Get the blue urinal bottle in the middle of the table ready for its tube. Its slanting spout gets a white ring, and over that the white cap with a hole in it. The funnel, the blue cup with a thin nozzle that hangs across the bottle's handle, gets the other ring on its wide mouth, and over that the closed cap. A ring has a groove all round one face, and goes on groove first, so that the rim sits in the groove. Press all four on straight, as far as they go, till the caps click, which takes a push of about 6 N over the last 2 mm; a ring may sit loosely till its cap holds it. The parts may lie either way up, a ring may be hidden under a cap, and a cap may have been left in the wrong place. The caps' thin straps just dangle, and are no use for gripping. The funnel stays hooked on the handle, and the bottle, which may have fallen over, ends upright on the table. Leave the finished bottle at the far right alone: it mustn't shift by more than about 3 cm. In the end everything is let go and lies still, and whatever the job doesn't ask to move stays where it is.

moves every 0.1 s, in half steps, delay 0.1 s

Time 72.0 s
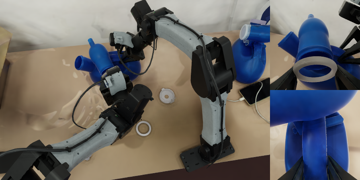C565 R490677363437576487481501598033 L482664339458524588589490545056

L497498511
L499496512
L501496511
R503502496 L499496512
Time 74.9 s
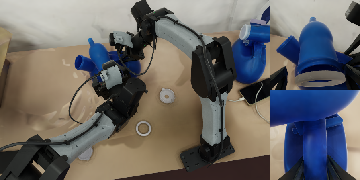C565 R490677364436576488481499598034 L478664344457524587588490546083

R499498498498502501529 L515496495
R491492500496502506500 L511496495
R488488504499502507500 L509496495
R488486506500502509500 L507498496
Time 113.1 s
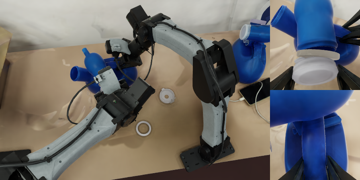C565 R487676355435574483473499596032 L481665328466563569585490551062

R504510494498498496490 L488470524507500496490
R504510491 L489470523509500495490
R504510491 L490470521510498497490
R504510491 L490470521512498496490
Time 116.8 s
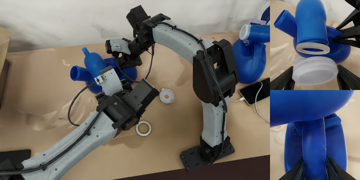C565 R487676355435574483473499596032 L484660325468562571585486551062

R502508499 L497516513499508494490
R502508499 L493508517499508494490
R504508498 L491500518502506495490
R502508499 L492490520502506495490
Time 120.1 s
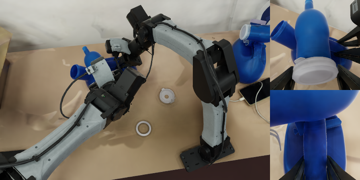C565 R487676356435574484473497596031 L478660334470560574585482550062

R507508478493496495490 L501506493
R508508480493496495490 L501506493
R508508480493496495490 L501506493
R506508481493496495490 L501506493
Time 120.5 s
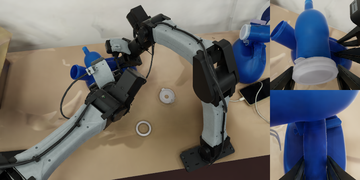C565 R487676356435574484473497596031 L479660334469560574585482549062

R506508481493496495490 L500506496
R506508481493498495490 L500506496
R506508481493498495490 L500506496
R506508486493498495490 L496516493495504498490
R505508488495500496490 L495528491494508496490
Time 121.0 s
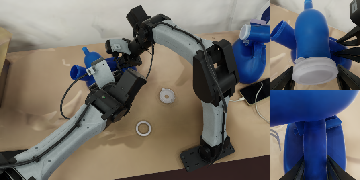C565 R487676356435574484472497596031 L479660334470560574585482549062

R505508488495500496490 L496526493494506496490
R506508490495500494490 L496518497495504498490
R506508490495500494490 L497518499494502501490
R506508490495500494490 L497518499
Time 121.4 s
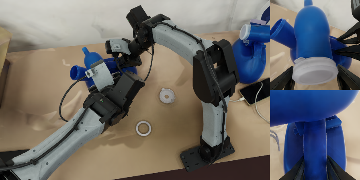C565 R487676356435574483472497596031 L479661333472559575586481548062

R506508490495500494490 L496520500504500507490
R506508490495500494490 L496520502511500512490
R506508490495500494490 L495520503518498518490
R506508490493500495490 L494522505520496521490
R506508490493500495490 L491520509523494522490
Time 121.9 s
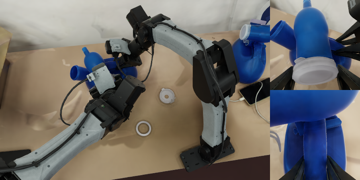C565 R487676356435574483472497596031 L479662332470553580587480546062

R506508490493500495490 L488516508523492524490
R508508489493500495490 L490516507524492526490
R507508487493500495490 L489516510525492528490
R507508487493500495490 L489514510518492522490
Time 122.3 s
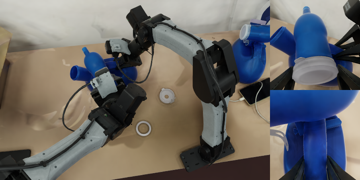C565 R487676355435574483472497596031 L479662333466539585588481544062

R508508489493500495490 L488514508511492517490
R509510482492498493490 L483502511507490510490
R510510475490496494490 L475492513510486506490
R515512454485490492490 L463486516512480505490
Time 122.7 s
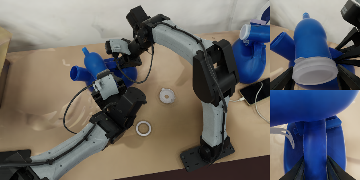C565 R487676355435574483471497596031 L479662333464532587589483543062

R517514437479486490490 L454482519513476504490
R519514436479486490490 L455480518513478503490
R519514436478486489490 L454480519513478503490
R522516433476486488490 L452480520514476502490
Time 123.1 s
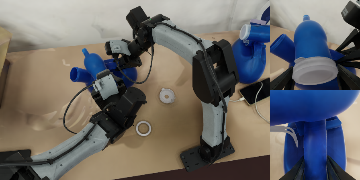C565 R487676354435574482470497595031 L478662334462532587588483544062

R523516435478486487490 L452480520514476502490
R521516435478488487490 L453480522514478502490
R519514450480492488490 L460482518513480503490
R516514461483496488490 L466484517512482501490
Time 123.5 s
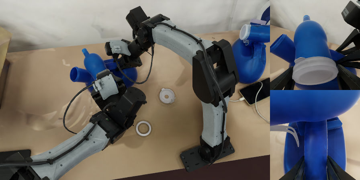C565 R487676354435573481469497595031 L478662333462531587588484544062

R516514469486498489490 L470486515512484501490
R514512475487500491490 L473488514510484502490
R512512480488502490490 L478488514510486502490
R511510486489504492490 L480490513510488502490
R509510487489504492490 L480490513510488502490
R510510493492506493490 L485492510509490500490
R508510498494506492490 L491492509507490501490
R506508499495508494490 L491494509507492501490
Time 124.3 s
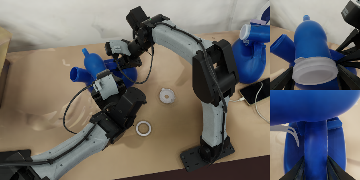C565 R487676354435573481469497595031 L478662333462531587588484544062

R506508499495508494490 L491494509507492501490
R507508501495506494490 L491492509507490501490
R506510499494506492490 L491492509507490501490
R506508499495506494490 L491492509507490501490
R506508499495506494490 L491492509507492501490
R506508499495506494490 L491492509506494499490
R508508498495506494490 L493492508505494497490
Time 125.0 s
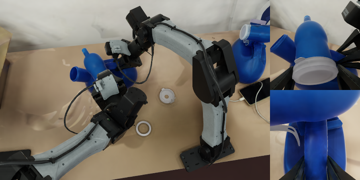C565 R486676354435573481469497595031 L478662334460530587588485545062

R508508498495506494490 L494494505504496498490
R508508498495506494490 L494494505
R510508497495504494490 L496494505
R509508495495504494490 L496494505
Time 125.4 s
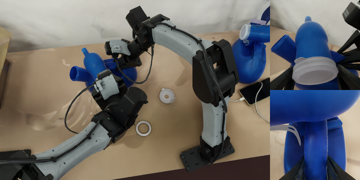C565 R486676354435573482470497595031 L478662334459529587587485546062

R509508495495504494490 L496494505
R509508495495504494490 L496494505
R509508495495504494490 L497494504
R509510495495504494490 L497496504
R509510495495502494490 L499496503
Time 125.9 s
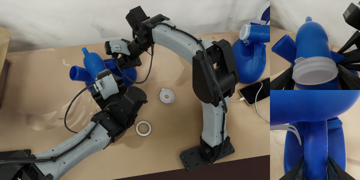C565 R486676355434573482471497596031 L477662334459529587587484547062

R511510495495502494490 L499496503
R511510495495502494490
R511510495495502494490
R511510495495502494490
R511510495495502494490
R511510495495502494490
R511510495495502494490
R511510495495500494490
R511510495495500494490
R511508499497502495490 L501498502
R509508504499504494490 L499500503500500500490
R509508504497504495490 L499500503500500500523
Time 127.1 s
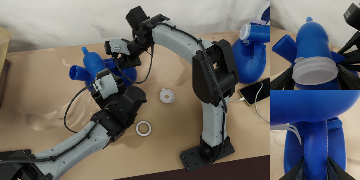C565 R486676355434573482471497596031 L477662335459529586587484547062

R508508503497504495490 L501500502501500502523
R510508502497502495490 L500500500499500503520
R508506503497504495490 L526518489493510504500
R508506503497504495490 L543528483487518505500
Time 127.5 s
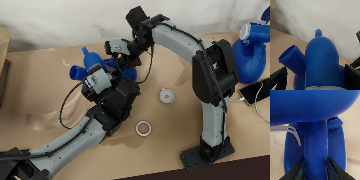C565 R486676355434573483471497596031 L471658337452525584582480553083

R508506503497504495490 L538528483487516505500
R508506503497504495490 L523528488488512504500
R508506503497504495490 L509524495490508503500
R508506503497504495490 L518520473493504504500
